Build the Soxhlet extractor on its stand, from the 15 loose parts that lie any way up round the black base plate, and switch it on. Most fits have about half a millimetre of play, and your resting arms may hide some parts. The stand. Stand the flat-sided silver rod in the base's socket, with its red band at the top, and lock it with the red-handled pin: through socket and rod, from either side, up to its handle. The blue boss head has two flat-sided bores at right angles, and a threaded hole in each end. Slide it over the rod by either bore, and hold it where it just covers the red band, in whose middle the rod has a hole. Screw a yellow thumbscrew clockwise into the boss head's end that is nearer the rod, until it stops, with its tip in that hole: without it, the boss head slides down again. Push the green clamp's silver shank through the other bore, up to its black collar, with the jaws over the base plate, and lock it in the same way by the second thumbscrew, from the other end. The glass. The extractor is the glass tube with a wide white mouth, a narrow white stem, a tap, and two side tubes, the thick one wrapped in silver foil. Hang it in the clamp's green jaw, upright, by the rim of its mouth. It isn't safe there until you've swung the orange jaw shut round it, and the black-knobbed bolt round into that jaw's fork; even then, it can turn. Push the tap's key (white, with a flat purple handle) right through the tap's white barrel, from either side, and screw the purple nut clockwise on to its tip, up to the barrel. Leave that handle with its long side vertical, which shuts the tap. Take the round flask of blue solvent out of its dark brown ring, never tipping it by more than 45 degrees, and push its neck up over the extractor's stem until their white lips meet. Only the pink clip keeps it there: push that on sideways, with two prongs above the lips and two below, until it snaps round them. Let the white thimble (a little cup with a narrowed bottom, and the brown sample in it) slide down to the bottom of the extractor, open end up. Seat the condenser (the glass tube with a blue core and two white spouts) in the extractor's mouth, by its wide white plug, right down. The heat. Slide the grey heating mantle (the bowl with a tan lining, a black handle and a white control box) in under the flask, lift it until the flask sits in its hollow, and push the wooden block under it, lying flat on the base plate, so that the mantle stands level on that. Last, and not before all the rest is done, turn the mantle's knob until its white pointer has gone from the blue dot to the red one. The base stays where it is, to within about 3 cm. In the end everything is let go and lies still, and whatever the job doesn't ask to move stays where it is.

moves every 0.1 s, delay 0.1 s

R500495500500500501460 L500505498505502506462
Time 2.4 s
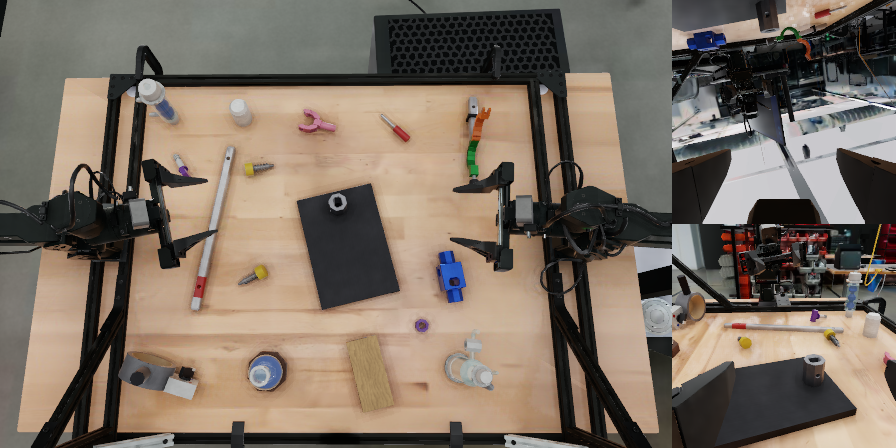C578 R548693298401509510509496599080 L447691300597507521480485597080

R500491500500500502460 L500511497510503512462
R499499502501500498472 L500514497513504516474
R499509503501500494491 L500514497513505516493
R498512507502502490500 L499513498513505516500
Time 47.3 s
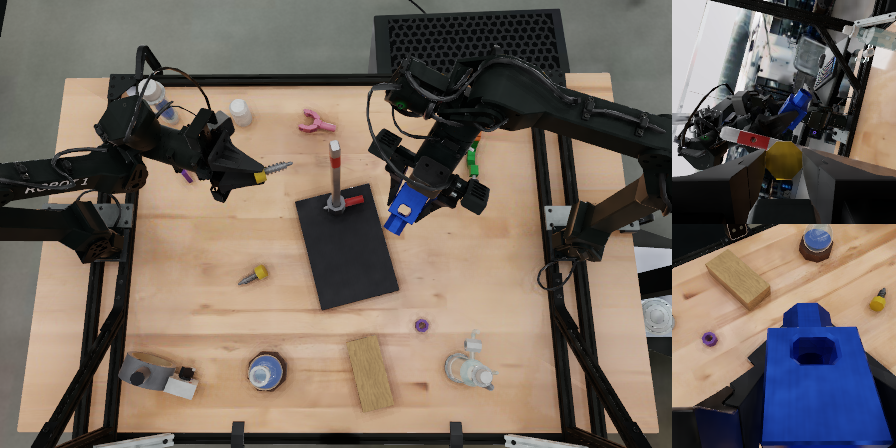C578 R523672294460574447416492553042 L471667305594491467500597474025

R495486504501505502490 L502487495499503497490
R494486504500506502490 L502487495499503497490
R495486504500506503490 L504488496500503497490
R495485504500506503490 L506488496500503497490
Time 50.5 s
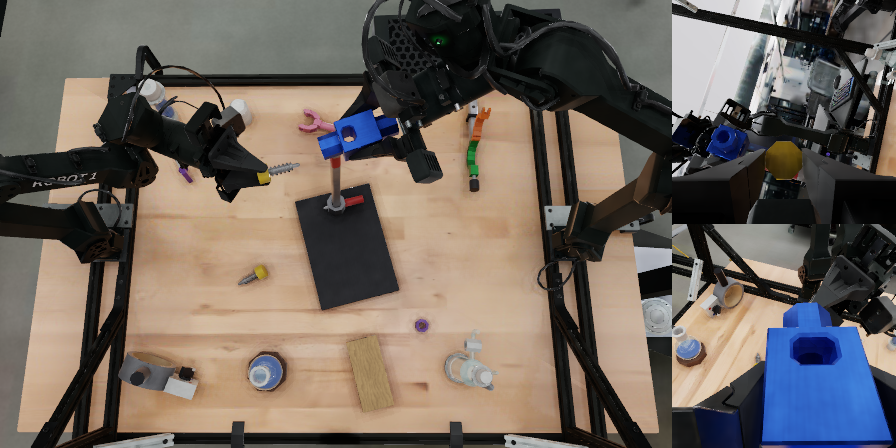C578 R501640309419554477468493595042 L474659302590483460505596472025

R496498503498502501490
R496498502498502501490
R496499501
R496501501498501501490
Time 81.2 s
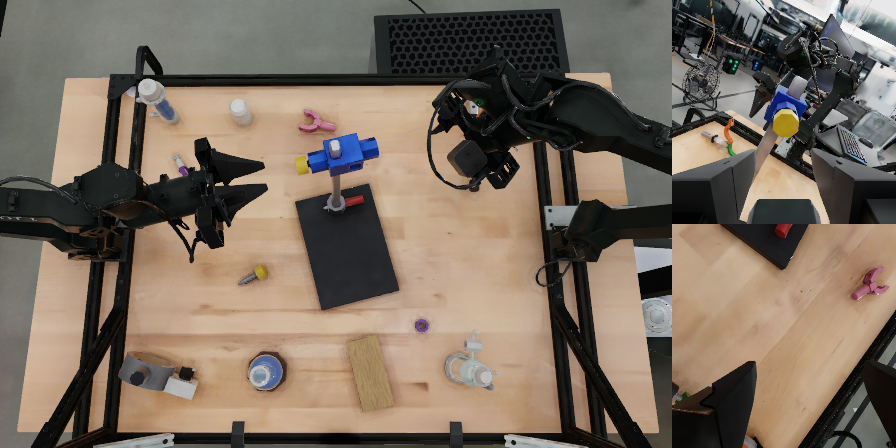C578 R544690326454587517435454561056 L473660304597500525522453414040

R520531508511488487500
R521530509511489486500
R521527509511489486500
R521527509511489486500
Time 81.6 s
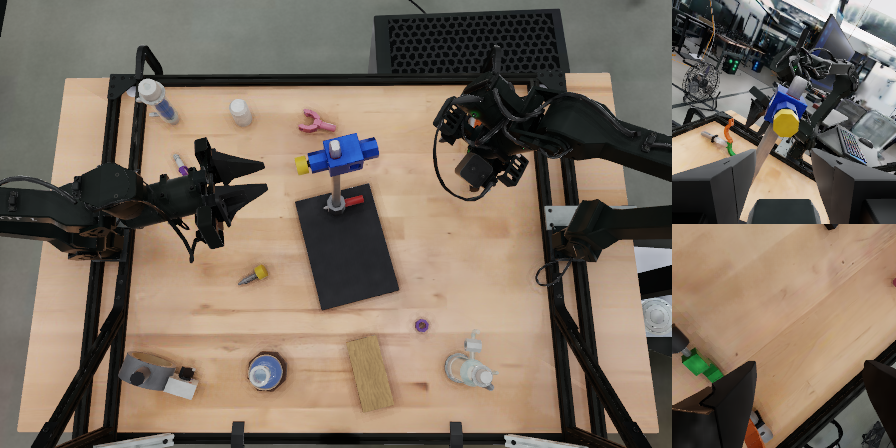C578 R553702330468592524418460542056 L473660304597500525522453414040

R520526510510489486500
R520525511510489485500
R520523513510490484500
R520521514510491484500
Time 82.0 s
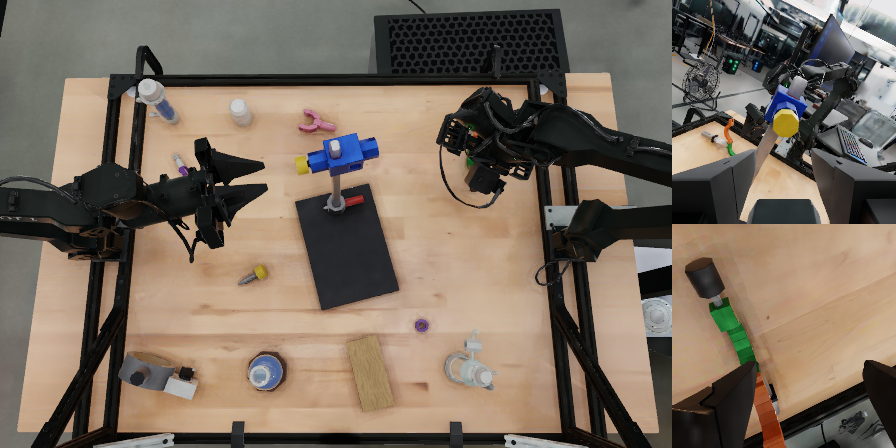C578 R561712334482593533406474522056 L473660304597500525522453414040

R518519517510492485500
R516516517509493486500
R511511513506495489500
R507508511505498492500
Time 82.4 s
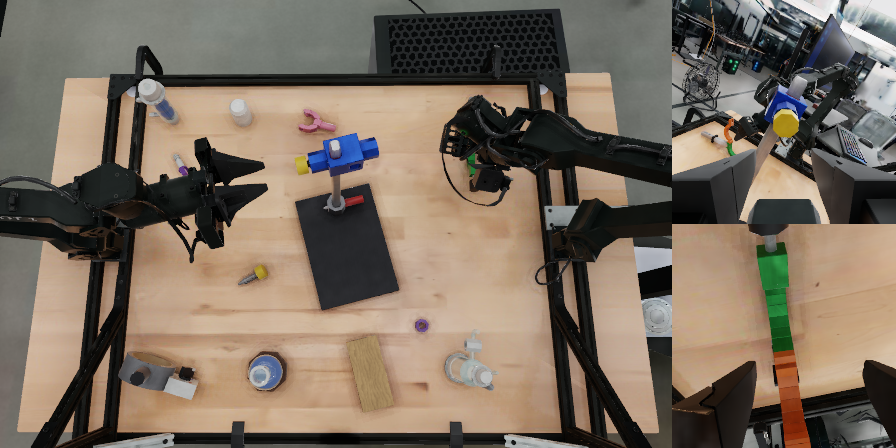C578 R568718340496590542401490510056 L473660304597500525522453414040

R505507511504499495500
R504507511503499495500
R503505509503499496500
R502504507503499497500
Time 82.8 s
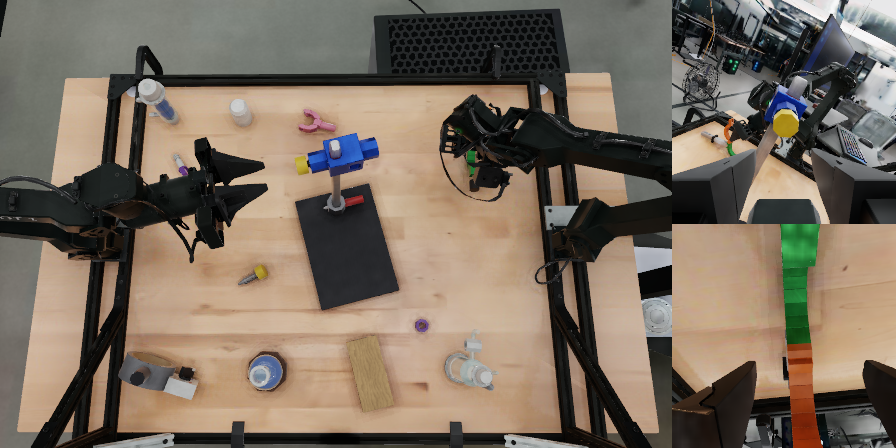C578 R570721344501589546400497508056 L473660304597500525522453414040

R502504506
R501503504501500498500
R501503504501500498500
R501502505502499498500
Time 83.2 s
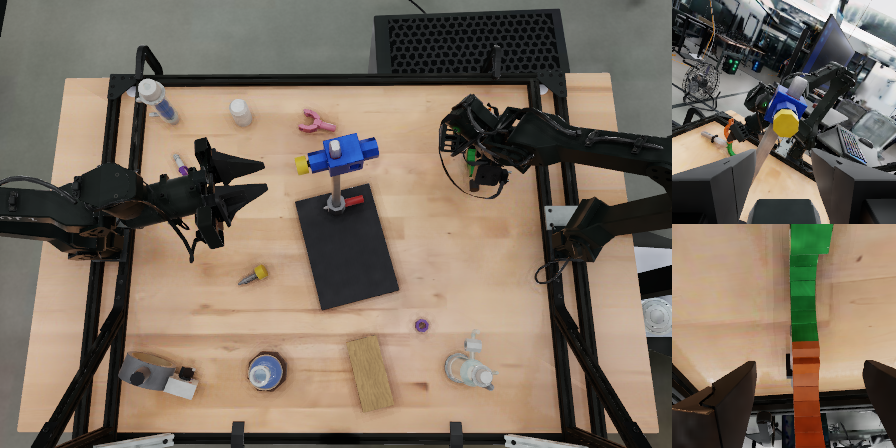C578 R570723345503588548400499508056 L473660304597500525522453414040

R502502505
R501502503501500499500
hold
hold
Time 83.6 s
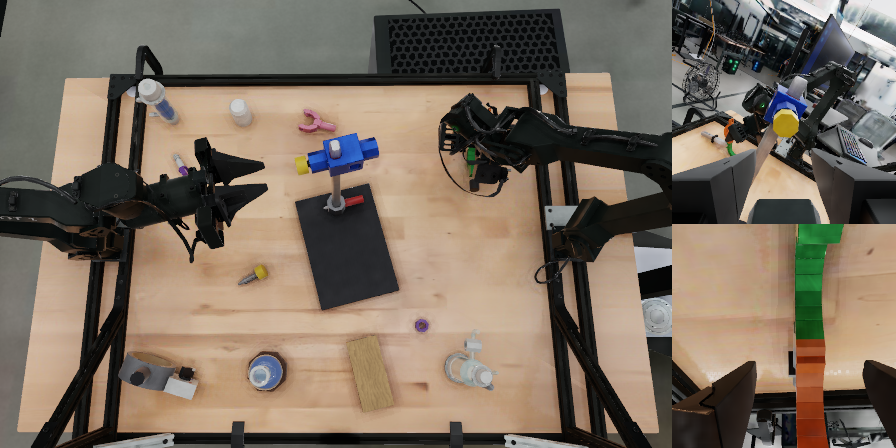C578 R571724347504587549400501507056 L473660304597500525522453414040

hold
hold
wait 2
R500507504501500500486
R500514507501500500486
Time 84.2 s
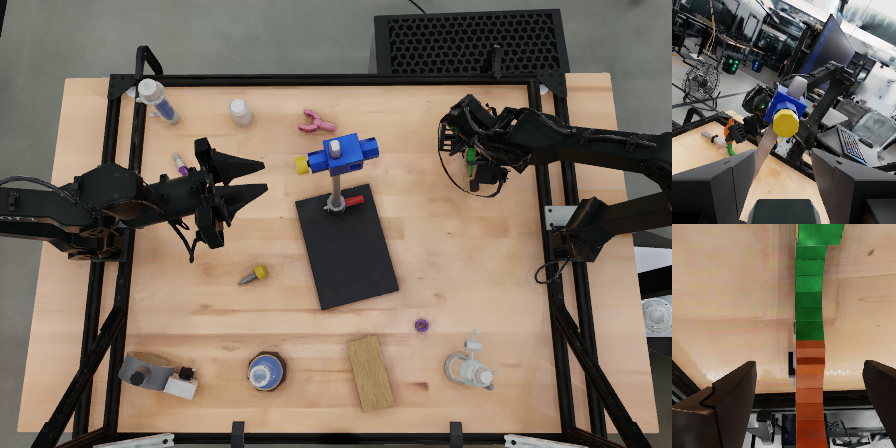C578 R571724347504587549400501508052 L473660304597500525522453414040

R500516507500500500491
R500513505
R500510504
R500508503
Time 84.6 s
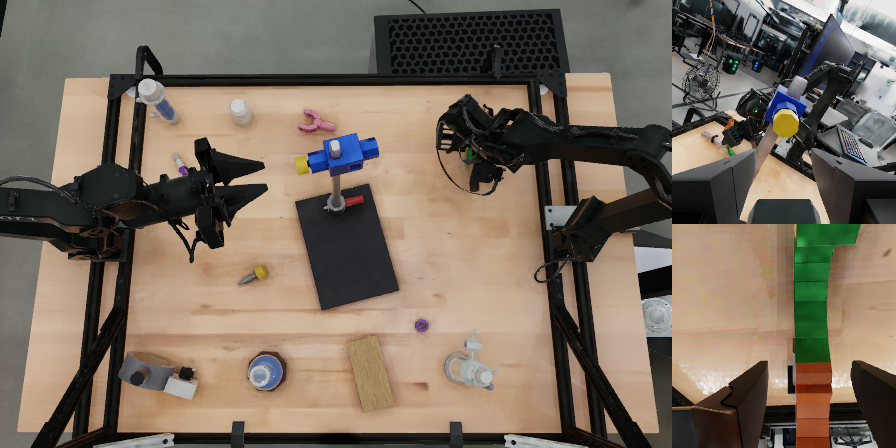C578 R571730349504587550400500508043 L473660304597500525522453414040

R501507503
R501506502
R500506502
R500506501
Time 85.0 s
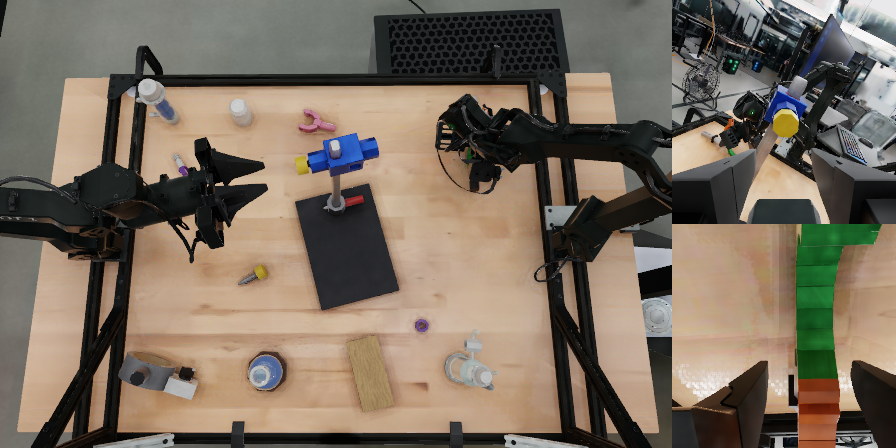C578 R571732351504587550400500508043 L473660304597500525522453414040

R500505502
R500504501
hold
hold
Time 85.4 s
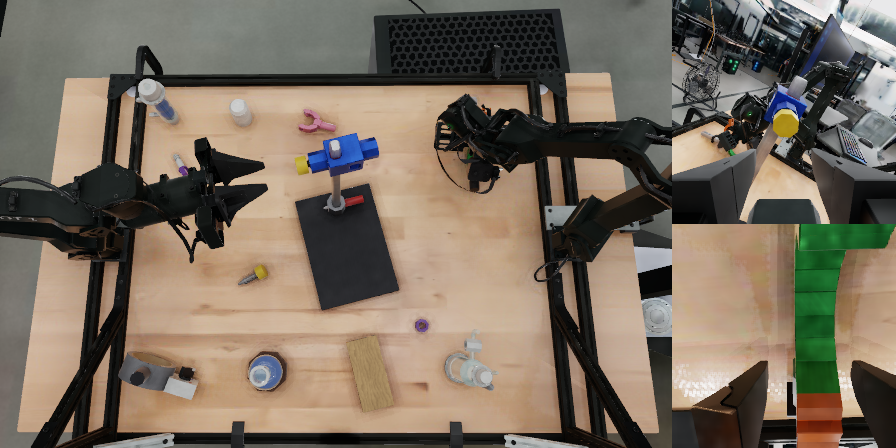C578 R571733351504587550400500508043 L473660304597500525522453414040

hold
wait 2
R501500500500499499460
R500500500500499499460
R500501500500500500471
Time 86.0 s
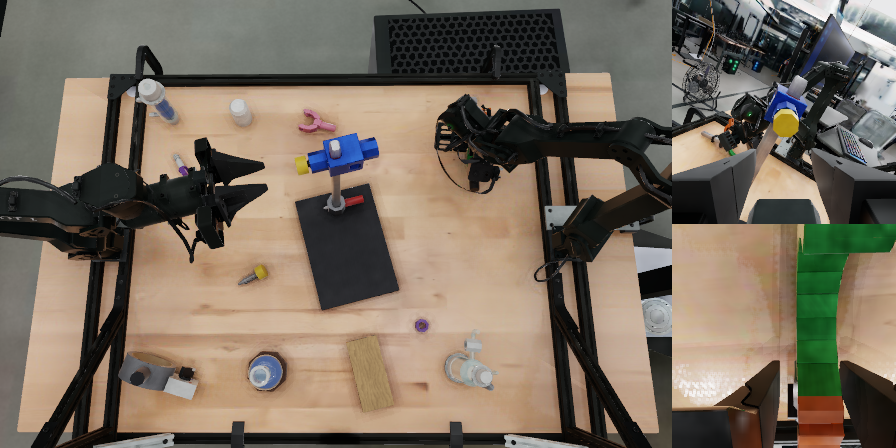C578 R571734351504587550400501507018 L473660304597500525522453414040

R500500500500500500484
R500500500500500500483
R500500500500500500483
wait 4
R494482493501497501490
R488464486502495502490
R477459479506491504490
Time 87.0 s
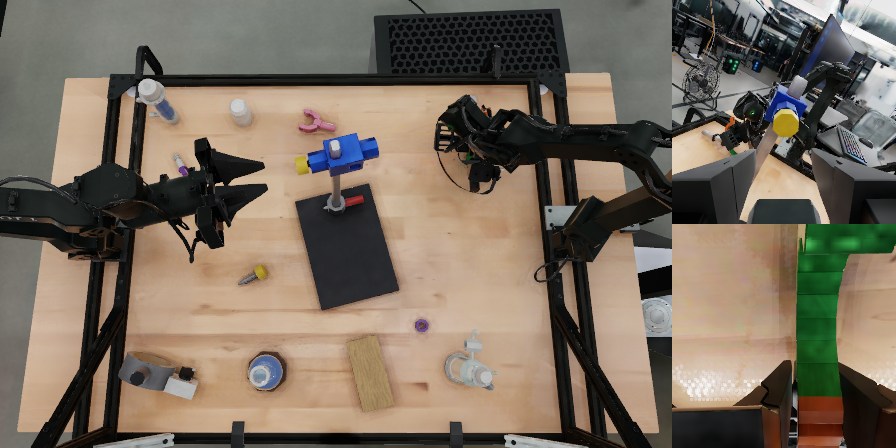C578 R569727348502587550400500503018 L473660304597500525522453414040

R471464474508489506490
R465467472510488510490
R465469472510489512490
R466472472511490514490
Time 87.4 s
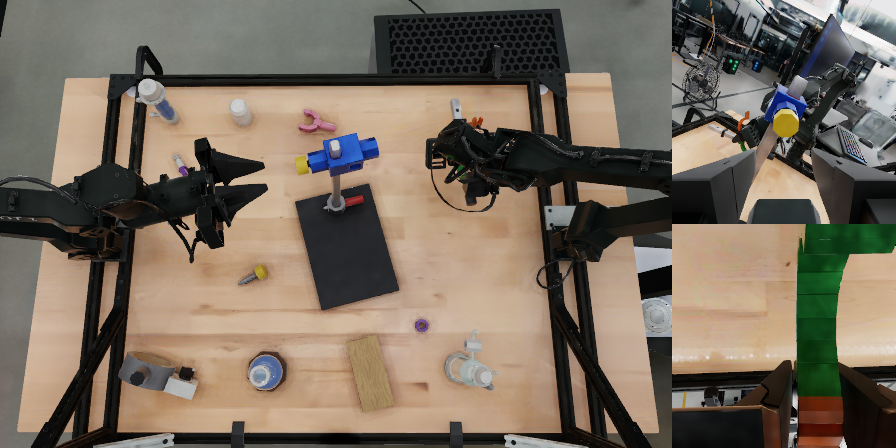C578 R556714338483579559401489486018 L473660304597500525522453414040

R467473473510492516490
R472476475508494516490
R475479477506495516490
R484486484505497511490
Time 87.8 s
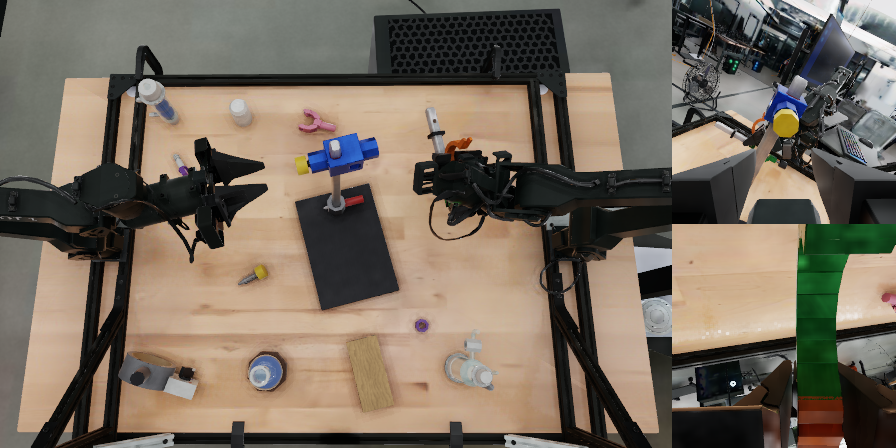C578 R545706328464567565407473475018 L473660304597500525522453414040

R484485483504497513490
R482482479503497516490
R486485483502497513490
R487485483501498513490
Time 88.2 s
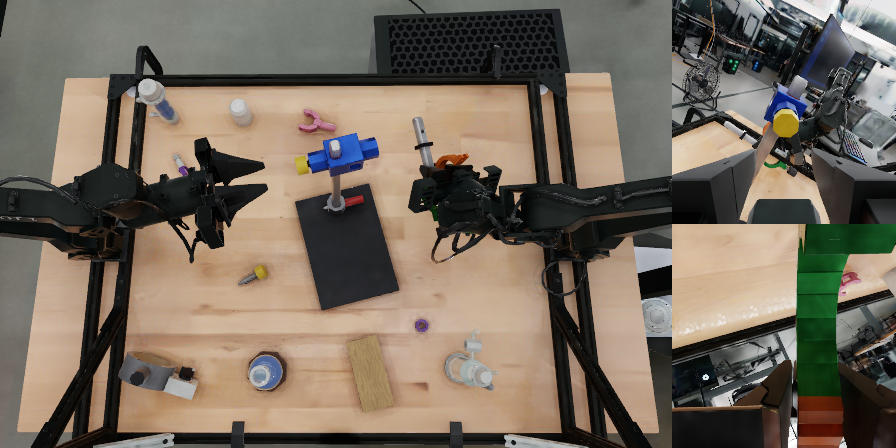C578 R537699320448554566416456469018 L473660304597500525522453414040

R485482478501498517490
R483478472499497521490
R484478473497497521490
R486478473496497520490
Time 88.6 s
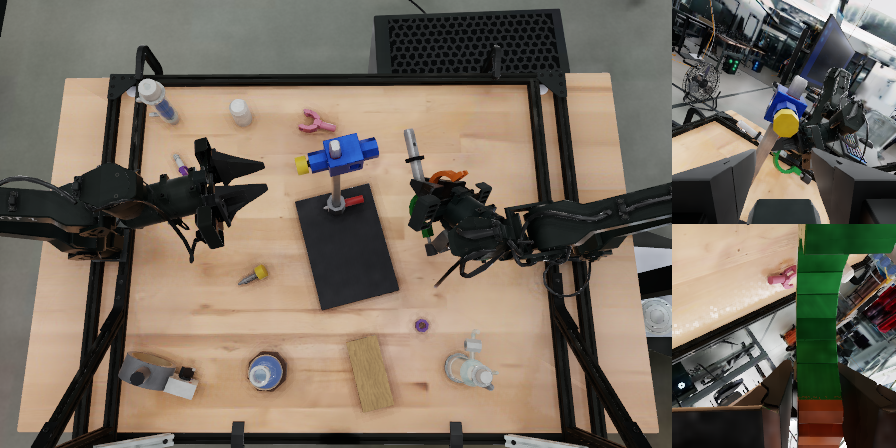C578 R531692310433540563430437466018 L473660304597500525522453414040

R486476473495497520490
R487476474493497519490
R487476474492497519490
R486474475491497519490
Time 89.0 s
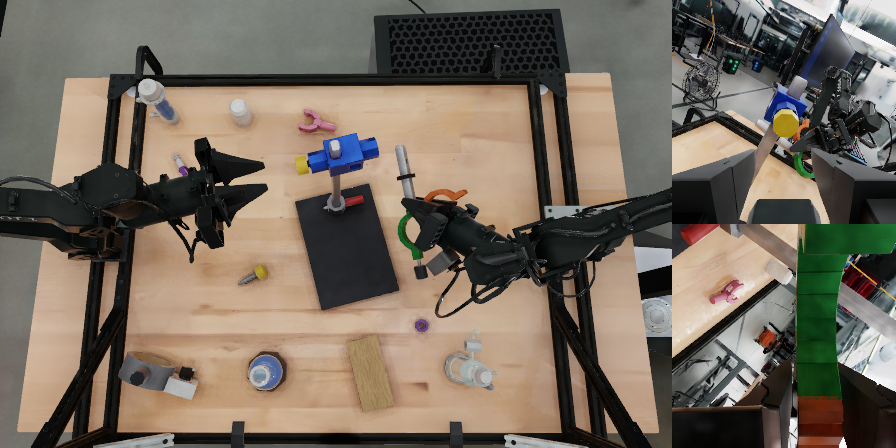C578 R526683299422526557451418470018 L473660304597500525522453414040

R486473475491497518490
R485472476490496517490
R484471477489496517490
R482470478488496517490
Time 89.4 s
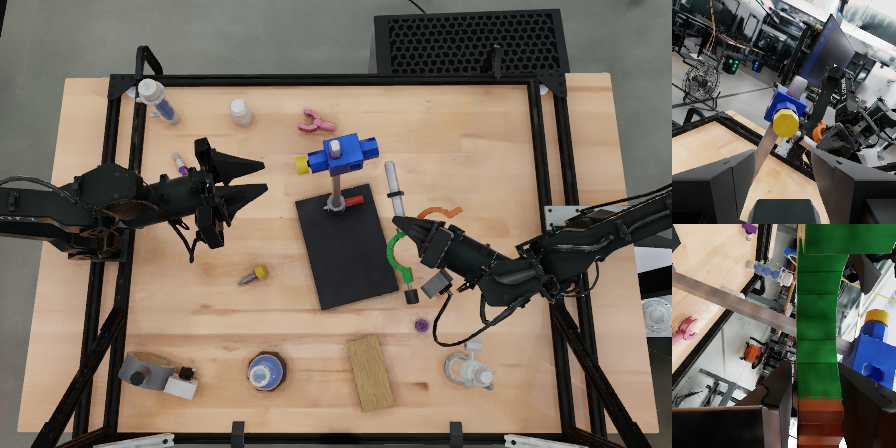C578 R520673289415514550473406480018 L473660304597500525522453414040

R481469479488496517490
R478467485488496516490
R475467492488495516490
R485479497493497510490
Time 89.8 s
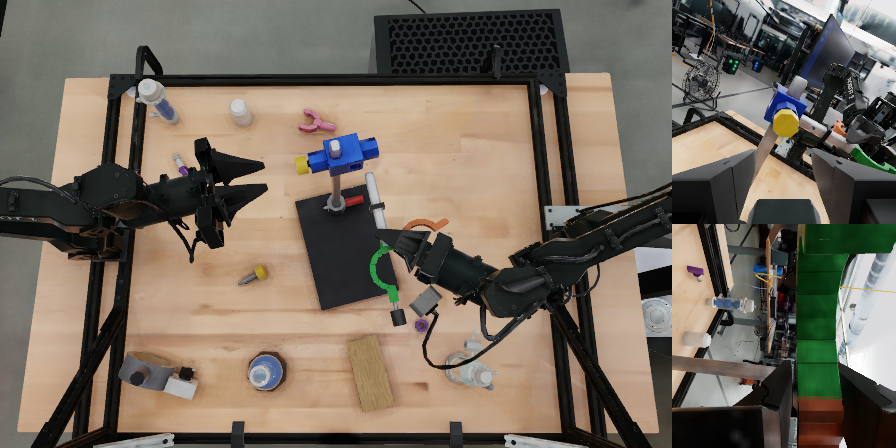C578 R511661283410503544495400496018 L473660304597500525522453414040

R495492499497499504490
hold
hold
R501498501
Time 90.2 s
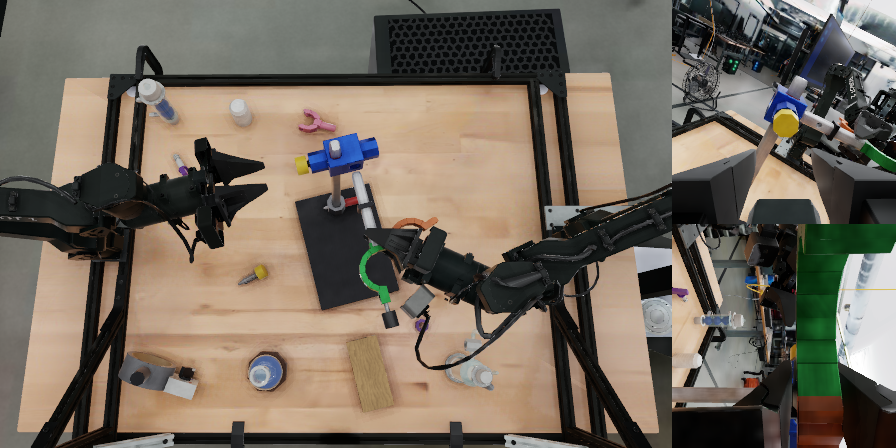C578 R509659283410501543498400498018 L473660304597500525522453414040

R501498501
R500499500
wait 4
R500499502
R499499504
R499499505
R500499504
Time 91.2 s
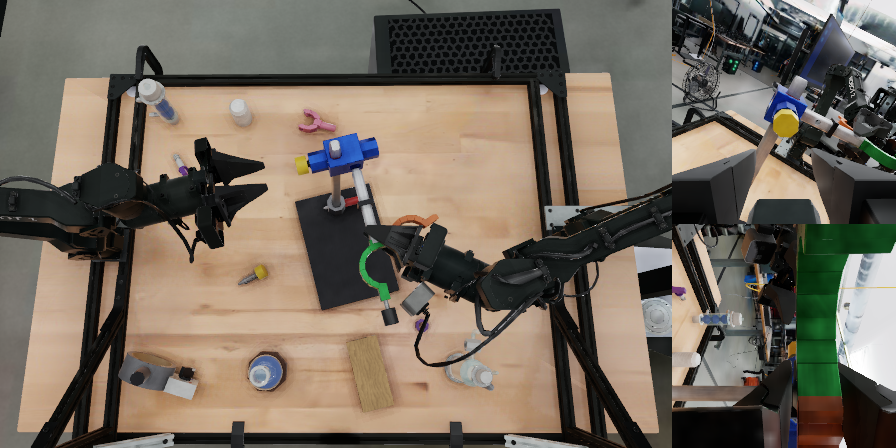C578 R509659284410501543499400499018 L473660304597500525522453414040

R500500502
hold
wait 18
R499500503
R499501505
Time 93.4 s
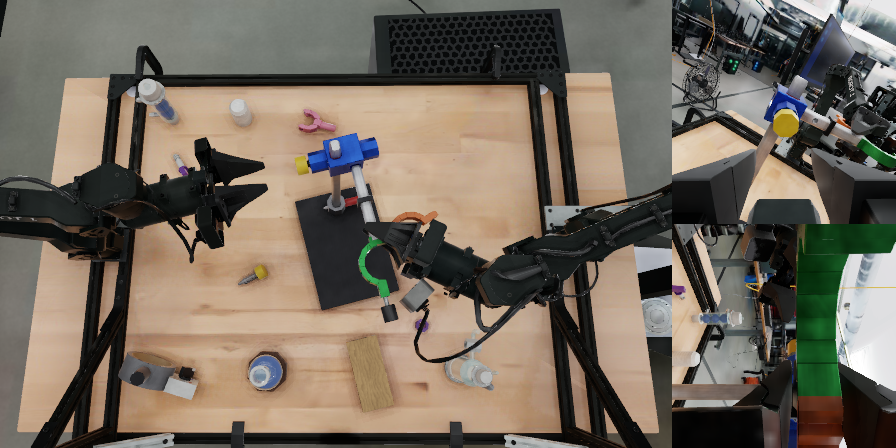C578 R509659285410501543499400499018 L473660304597500525522453414040

R499501506
R499501505
R498500505
R499500505
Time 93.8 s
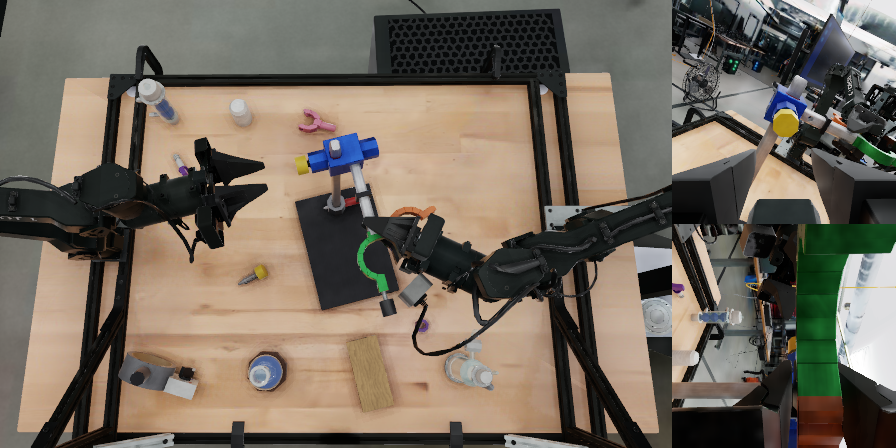C578 R508659287410501543499400499018 L473660304597500525522453414040

R499500504
R500501502
hold
hold
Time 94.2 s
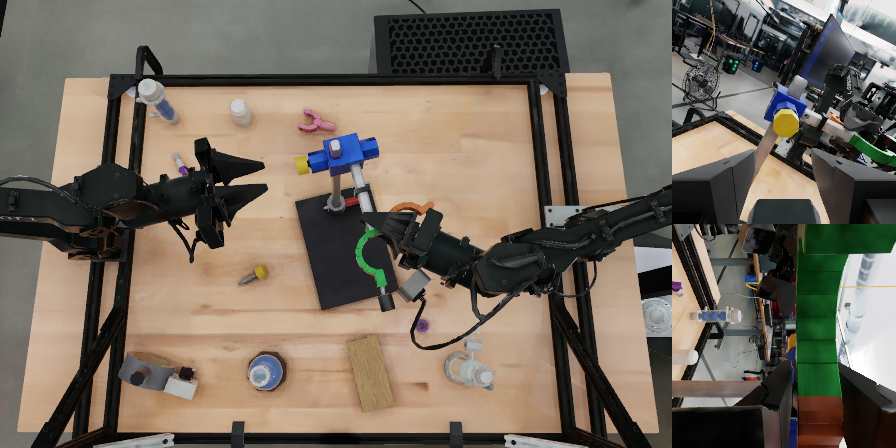C578 R508659288410501543499400499018 L473660304597500525522453414040

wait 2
R498500507
R496500514
R496501515
R497500512
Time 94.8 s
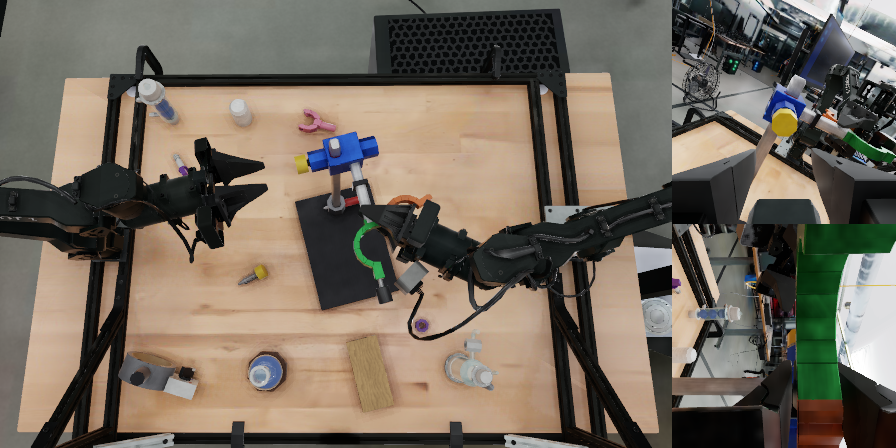C578 R507659292410501543499400499018 L473660304597500525522453414040

R497500510
R498501506
R499500505
R499500504
